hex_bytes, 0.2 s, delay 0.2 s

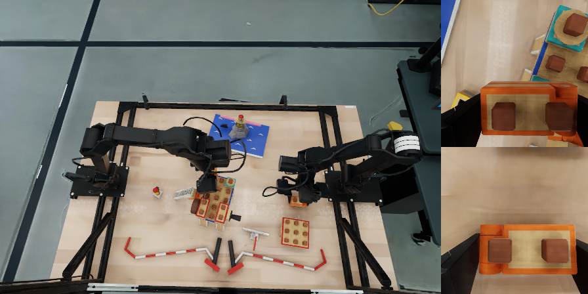R 296 1017 242, -5 87 -49, -100 -1 9, 63. L -33 857 308, 26 96 2, 7 0 -100, 63. Camera 1034, 0 91 42, 100 0 0

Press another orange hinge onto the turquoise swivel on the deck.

84880A77E807801804B9680580380380080080006F
